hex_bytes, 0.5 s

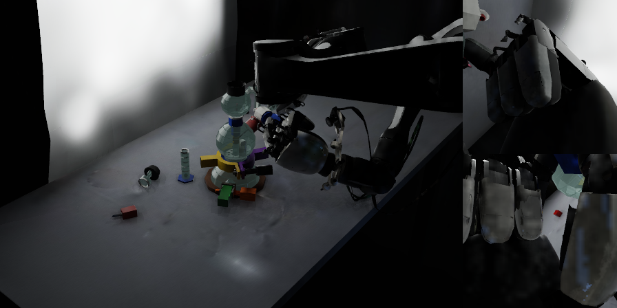R 95 592 1127, -62 23 75, 75 47 47, 15, tips 44 93 67, 45 52 72, 27 74 5, 40 74 -9, 51 73 -27. L 99 583 1180, 14 97 21, -68 -6 73, 12, tips 36 -91 66, 35 -52 68, 12 -75 5, 24 -76 -10, 38 -77 -26. Camera 737, 0 51 86, 100 0 0

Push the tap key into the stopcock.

7EB80180480C7ED80EA337F98518178037CA8138008008008008008008008008007F27E580E7FD8157F4A697FA7B081A804833813800800800800800800800800800
